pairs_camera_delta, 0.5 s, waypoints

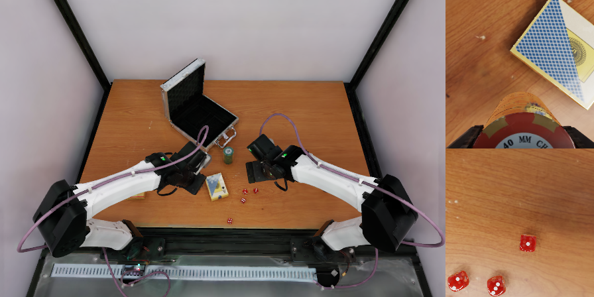R 142 77 919, -6 14 99, 98 -15 8, 85. L -92 109 910, 23 22 95, 83 47 -31, 40. Camera 934, -1 -52 -85

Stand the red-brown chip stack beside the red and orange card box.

R: position x=-96 y=+27 z=-5 rotation rx=+0.6 ry=+1.3 rz=+1.2 grip=+1 | L: position x=-114 y=-8 z=+12 rotation rx=+2.1 ry=-6.5 rz=-11.5 grip=-40
